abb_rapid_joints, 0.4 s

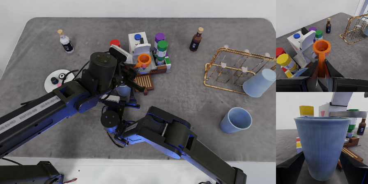R joints 65 144 76 72 76 -3, 362 75 62, 98 -18 -3, -18 -98 1, 68. L joints -41 80 62 -10 -3 -1, 341 20 234, 69 -53 -50, -61 -79 0, 14. Camera -1 -3 726, 46 2 -89, 2 -100 -1
T_ROB_R: MoveAbsJ [64.6,144.5,76.5,71.5,75.6,-3.5], vmax, fine, tool0;
T_ROB_R: g_MoveTo 67.6;
T_ROB_L: MoveAbsJ [-41.4,80.2,62.1,-9.9,-3.5,-1.0], vmax, fine, tool0;
T_ROB_L: g_MoveTo 14.0;

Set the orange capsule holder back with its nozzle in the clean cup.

T_ROB_R: MoveAbsJ [59.5,143.6,72.1,74.2,69.7,-2.1], vmax, fine, tool0;
T_ROB_R: g_MoveTo 26.6;
T_ROB_L: g_MoveTo 0.0;
